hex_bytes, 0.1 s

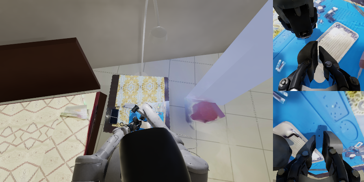R 76 1263 329, 0 100 0, 66 0 75, 11. L 49 1246 277, 79 38 49, 53 0 -85, 0. Camera 1277, 0 90 43, 100 0 0

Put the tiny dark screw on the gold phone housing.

80D7EA81B80B802802EAE800800800800800800FFF
